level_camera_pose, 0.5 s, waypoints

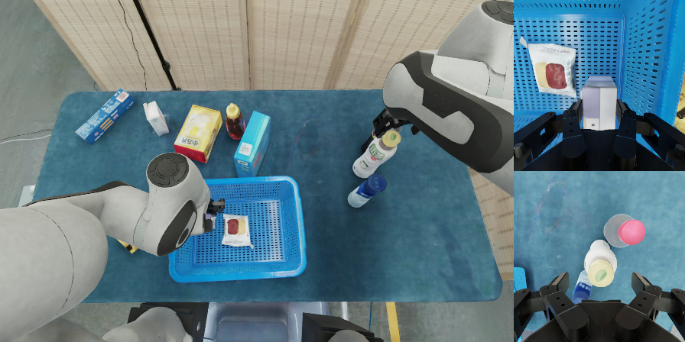R 344 600 337, 0 100 -1, 99 0 11, 85. L -149 759 172, 0 100 0, -100 0 -5, 44. Camera 843, 0 93 36, 100 0 0
R586650334500600499599500511085 L463690293500600500400500495044

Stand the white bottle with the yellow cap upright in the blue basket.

R586658334499600499599501511023 L460675297500600499400500493085
